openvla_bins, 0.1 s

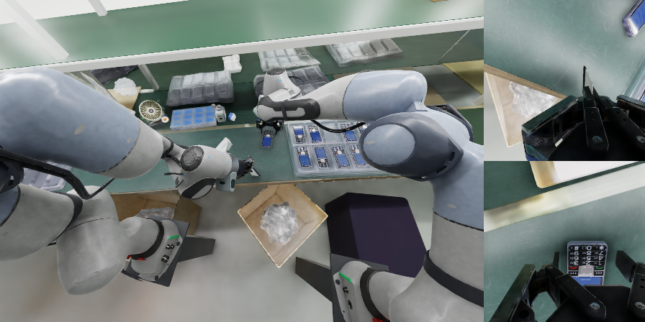R 153 -161 866, 7 51 85, 97 16 -18, 76. L 35 44 687, 48 14 87, 67 -70 -25, 3. Camera 714, -8 -47 -88

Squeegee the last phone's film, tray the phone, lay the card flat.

128 128 128 128 128 128 97 128 128 128 128 128 128 0
